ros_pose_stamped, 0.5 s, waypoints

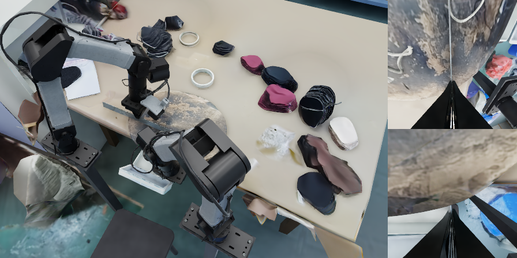R 99 -77 -10, 17 -2 -98, 4 -100 3, 3. L 210 141 45, -21 4 -98, -98 -6 21, 2. Camera -193 -319 869, 46 27 -85, 49 -87 -1
right_pose: {position: {x: 0.0993, y: -0.0772, z: -0.0104}, orientation: {x: 0.996, y: 0.022, z: 0.087, w: 0.013}}
right_gripper: {position: 0.0033}
left_pose: {position: {x: 0.2100, y: 0.1412, z: 0.0447}, orientation: {x: 0.723, y: -0.683, z: -0.090, w: 0.059}}
left_gripper: {position: 0.0017}

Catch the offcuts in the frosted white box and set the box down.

right_pose: {position: {x: 0.0991, y: -0.0771, z: -0.0105}, orientation: {x: 0.996, y: 0.022, z: 0.087, w: 0.013}}
right_gripper: {position: 0.0000}
left_pose: {position: {x: 0.1488, y: 0.1446, z: 0.0386}, orientation: {x: 0.683, y: -0.714, z: -0.131, w: 0.078}}
left_gripper: {position: 0.0000}
